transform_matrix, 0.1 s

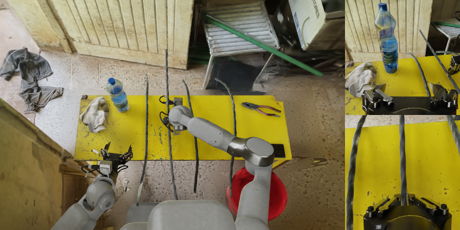R 585 -4 40, 25 16 -95, 3 -99 -15, 12. L 422 211 220, 81 -11 -57, -13 -99 0, 88. Camera 68 9 1407, 38 -2 -92, -1 -100 2
right matrix: 0.967 0.029 0.255 0.585 -0.012 -0.988 0.157 -0.004 0.256 -0.155 -0.954 0.040; gripper: 0.012
left matrix: 0.569 -0.129 0.812 0.422 -0.074 -0.992 -0.106 0.211 0.819 0.000 -0.574 0.220; gripper: 0.088

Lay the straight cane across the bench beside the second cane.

right matrix: 0.967 0.030 0.252 0.584 -0.010 -0.987 0.157 -0.003 0.254 -0.155 -0.955 0.030; gripper: 0.000
